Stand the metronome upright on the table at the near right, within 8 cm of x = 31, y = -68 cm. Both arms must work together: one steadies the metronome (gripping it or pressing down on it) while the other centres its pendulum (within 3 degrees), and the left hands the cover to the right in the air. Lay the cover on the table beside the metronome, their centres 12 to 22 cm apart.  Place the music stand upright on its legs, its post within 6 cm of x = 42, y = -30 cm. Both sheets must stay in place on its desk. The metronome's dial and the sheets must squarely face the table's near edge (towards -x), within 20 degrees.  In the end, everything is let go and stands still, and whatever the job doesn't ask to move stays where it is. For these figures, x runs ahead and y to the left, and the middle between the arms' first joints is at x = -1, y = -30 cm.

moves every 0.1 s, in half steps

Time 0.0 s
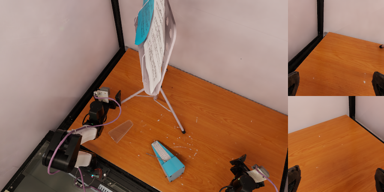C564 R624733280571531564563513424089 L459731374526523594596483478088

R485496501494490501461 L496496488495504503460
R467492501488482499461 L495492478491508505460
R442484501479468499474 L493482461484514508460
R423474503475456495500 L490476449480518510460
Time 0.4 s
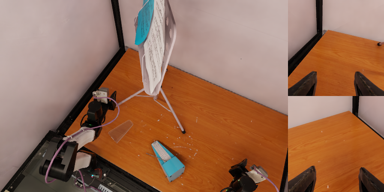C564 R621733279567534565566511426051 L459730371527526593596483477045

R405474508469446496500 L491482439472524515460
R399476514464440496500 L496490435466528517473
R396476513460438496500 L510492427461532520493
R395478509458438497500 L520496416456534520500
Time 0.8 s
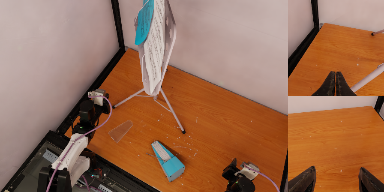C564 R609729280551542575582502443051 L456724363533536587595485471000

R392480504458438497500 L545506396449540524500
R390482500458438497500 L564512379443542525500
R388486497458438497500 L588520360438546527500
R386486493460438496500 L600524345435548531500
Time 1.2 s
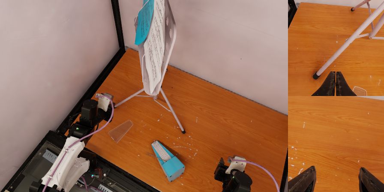C564 R593725281526558577596492473051 L468723346546560566587486452000

R382494493460438496500 L592524343434542534500
R379502492460438496500 L581522346435534536500
R374510491460440496500 L573518353436528537500
R373512489461440498500 L569514359438526536500
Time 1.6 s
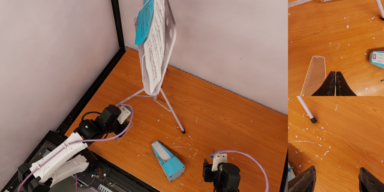C564 R578725281507571570599490501051 L484724325549580535574484435000

R368516489462442497500 L566516374440524535500
R367518490464444496500 L561514388441524535500
R369520491467446497500 L556522415442526532500
R375518492470448498500 L553530432441530530500
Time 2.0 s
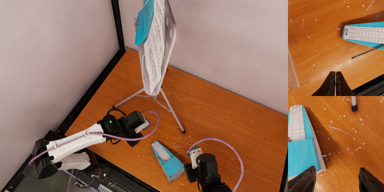C564 R555730281487584552593492535051 L498730307533594500565477428000

R393512494474456498500 L544532450445530524500
R403506496478460500500 L537528458449532519500
R423500495484468499500 L527514466459530512500
R439496495487474500500 L522502473465526507500
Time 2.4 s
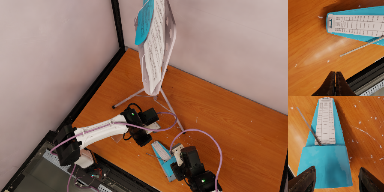C564 R542733281480590538585497552051 L505737303519595475560469426000

R461492495492482502500 L509492478477518503500
R476490497496488502500 L503484483484512499500
R485488497499492503500 L497482486490506498500
R487486497501494502500 L496480488492504497500
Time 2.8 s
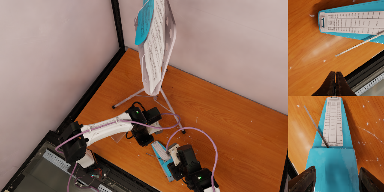C564 R539733281478591535583499555051 L506738302517594469557465425000

R487486497501494502500 L500482491492504497500
R487486497501494502500 L498482492492504497500
R490486498501494502500 L499484494495502498500
R494490501 L500490496
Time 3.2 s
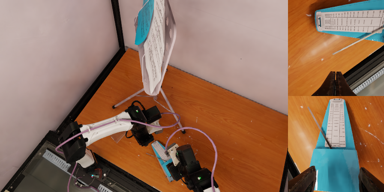C564 R538732281477591535582499557051 L506736301518593467555463425000

R497494499 L498496496
hold
hold
hold
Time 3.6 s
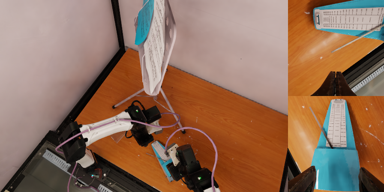C564 R538732280477591534582499558051 L505736301517592466555462426000

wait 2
R497520499 L504528491
R494540496 L506554481500502500500
R495552496 L508580471
R497562495499504498500 L509598464
R500552500 L514588470
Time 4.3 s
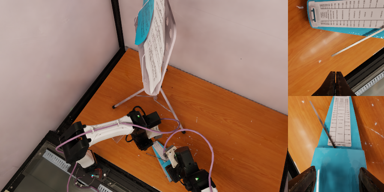C564 R537737279476591533581500559051 L505745297515592465554462425000

R500544504 L519574479
R503534505502506499500 L519556488503496496500
R506530504502506499500 L517548489503496496500
R506524504 L509538491
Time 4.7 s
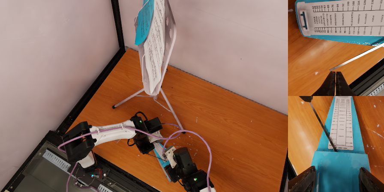C564 R536739280475591535581499559051 L507751295516592465553462424000

R509522500499506498500 L503530492
R508520498499506498500 L500522496
R508522498498506496500 L497520495
R510520497496506497500 L494520492
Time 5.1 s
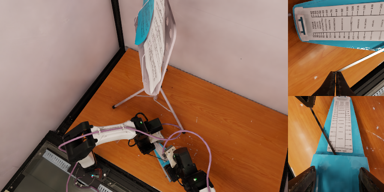C564 R536740281475590537581499559051 L508752295518592466553462424000

R510518493496504497500 L492520493498496505500
R508516489494502496500 L492518493
R509516486494502496500 L495512496
R510514484491502496500 L499506498
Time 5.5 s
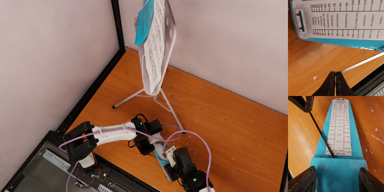C564 R536740282474589538582499558051 L508754294517592465554462425000

R510514484491502496500 L499504498
R510514484491500496500 L499506498
R509512486493500495500 L499506498
R509512486493500495500 L499504498
R509512486493500495500 L499504498
R509512486493500495500 L499504498
R507510487494500496500 L499506498
R507510487494500496500 L499506498
R507510487494500496500 L499506498
R507510487494500496500 L499504498
R507510487494500496500 L499504498
R507510487494500496500 L499506498
R507510487494500496500 L506508512
R507510487494500496500 L515512526
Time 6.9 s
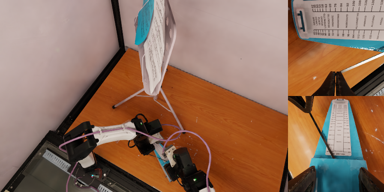C564 R536740282474589539582499557051 L508754295517592465555462426000

R507510487494500496500 L526512538
R507510487494500496500 L534514545
R507510487494500496500 L537512542
R507510487494500496500 L535512538500508500500
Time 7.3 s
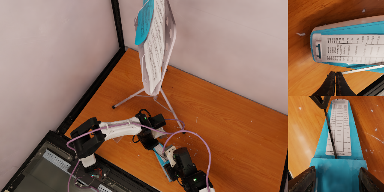C564 R536740282474589539582499557051 L513755301518592466557462427000

R507510487494500496500 L534510532501508502500
R507510487494500496500 L532510528499508503500
R507510487494500496500 L517508516499508503500
R507510487494500496500 L503508505498506505500
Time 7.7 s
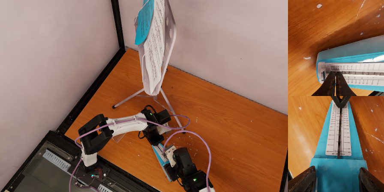C564 R536740282474589539582499557051 L520755306520592467556462426000

R507510487494500496500 L489508497496506506500
R507510487494500496500 L489508497496506506500
R507510487494500496500 L489508497496506506500
R507510487494500496500 L489508497496506506500
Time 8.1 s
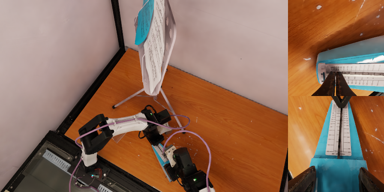C564 R536740282474589539582499557051 L520755307520592467555462426000

R507510487494500496500 L489508497498506505500
R507510487494500496500 L489508497498504505500
R507510487494500496500 L489508497496504506500
R507510487494500496500 L489508497496504506500
R507510487494500496500 L489508497496504506500
R507510487494500496500 L489508497498504505500
R507510487494500496500 L489508497498504505500
R507510487494500496500 L489508497498504505500
R507510487494500496500 L489508497498504505500
R507510487494500496500 L488502499498504505500
R507510487494500496500 L487494500498504505500
R507510487494500496500 L484486504498504505500
R507510487494500496500 L483476506498504505500
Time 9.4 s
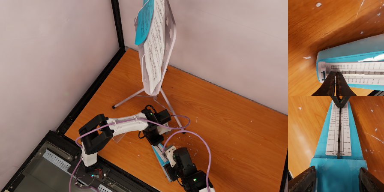C564 R536740282474589539582499557051 L519755306519592467555462426000

R504504494496500497500 L486466512
R500498500500500500500 L490456516
R500484500 L496458518
R500472500 L497466515
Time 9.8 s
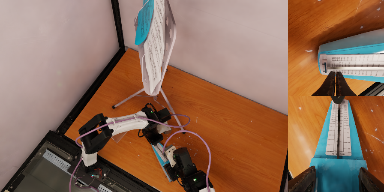C564 R536740282474589539582499557051 L518753306516592465555463426000

R500472500 L498474510
R499472503 L501474511
R495474507 L504474512502502495500
R494474510506500504500 L504474512502502495500
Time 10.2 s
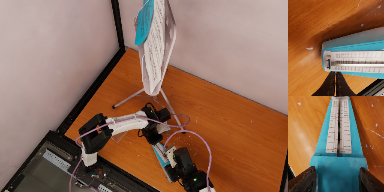C564 R536740280476590536582499557051 L517752307515592465555463426000

R493474513506500504500 L504478512502502495500
R493474513506500504500 L501484506
R493474513506498504500 L501488502
R490476516509498504500 L502490499
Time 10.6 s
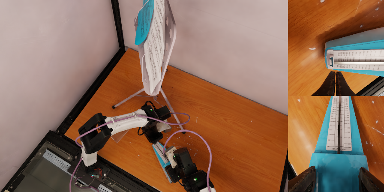C564 R537739279478591534582499557051 L517751308515592465554463425000

R488478520510498506500 L503492501
R487478522513498507500 L503492501
R488480520510498506500 L502494499
R488482520510498506500 L502496499
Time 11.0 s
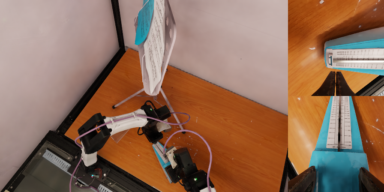C564 R537739278478592533582499557051 L517750308516592465554462425000

R489482522512500505500
R490484521512500505500
R491486518509500504500
R492488515509500504500
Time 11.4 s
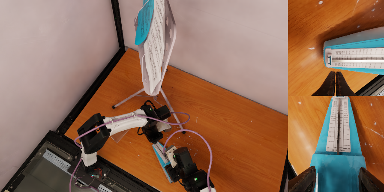C564 R537738280477591535582499557051 L517750308517592465554462425000

R494490510506500504500
R496494506
R498496501
hold
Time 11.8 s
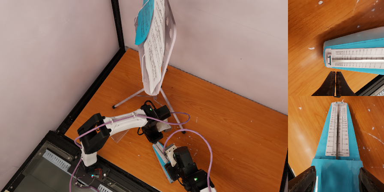C564 R536737281476590538582498557051 L517750308517592465554462425000

hold
hold
R499500498500500500538 L478482514504498503540
R499500498500500500538 L459460530506496504540
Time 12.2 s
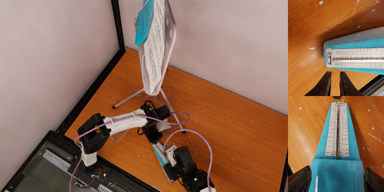C564 R536737281476590538582498557074 L517749308517592465554462425023

R496502505487500493526 L427446564516490510540
R490506512477500485500 L403438590525488514540
R484514522457500473500 L388456614534486523540
R485534519440502461500 L381476624539486532530
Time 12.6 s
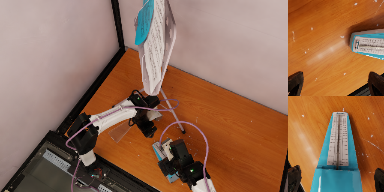C564 R532734287478592532582499558088 L504741322517596476563471428081

R493556508426504452500 L388494616536488535510
R503566496421504446500 L400502607533490535500
R511574483420504444500 L421500588528494528500
R517576476419504443500 L438498572525498523500
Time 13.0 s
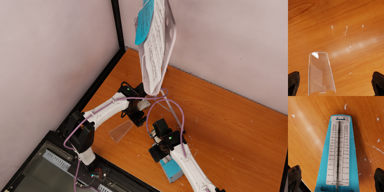C564 R526741296496600504582501557088 L491741337506599490572489432088

R526582459426504448500 L461498547518502518500
R535584446431502452500 L479498529512504514500
R544574432443502459500 L489498519509504509500
R545560434454500467500 L495498516506504508500
